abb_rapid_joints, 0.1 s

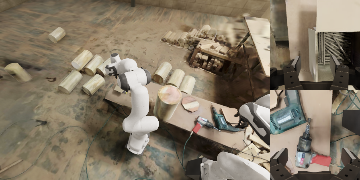R joints 0 -41 0 -154 1 113 44, 325 -320 299, -2 1 -100, -100 -1 2, 85. L joints 28 25 19 -107 -10 131 8, 449 773 150, 1 1 -100, -2 -100 -1, 48. Camera -280 228 1181, 52 24 -82, 41 -91 -1
T_ROB_R: MoveAbsJ [0.0,-40.6,0.0,-154.4,0.5,112.8,44.1], vmax, fine, tool0;
T_ROB_R: g_MoveTo 84.9;
T_ROB_L: MoveAbsJ [27.9,25.5,19.0,-107.1,-10.4,131.4,8.2], vmax, fine, tool0;
T_ROB_L: g_MoveTo 47.5;

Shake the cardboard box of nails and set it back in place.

T_ROB_L: MoveAbsJ [28.2,26.1,19.1,-106.3,-11.3,130.5,8.0], vmax, fine, tool0;
T_ROB_L: g_MoveTo 47.7;
